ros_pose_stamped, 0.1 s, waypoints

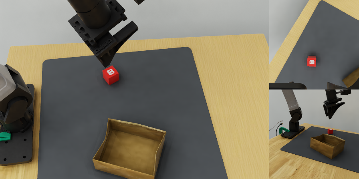R 196 88 123, 29 15 -94, 44 -90 -1, 72. Camera 211 -398 683, 8 56 -83, 99 -14 0
pose: {position: {x: 0.1957, y: 0.0877, z: 0.1228}, orientation: {x: -0.961, y: -0.222, z: -0.162, w: 0.041}}
gripper: {position: 0.0720}

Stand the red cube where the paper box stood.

finished: true
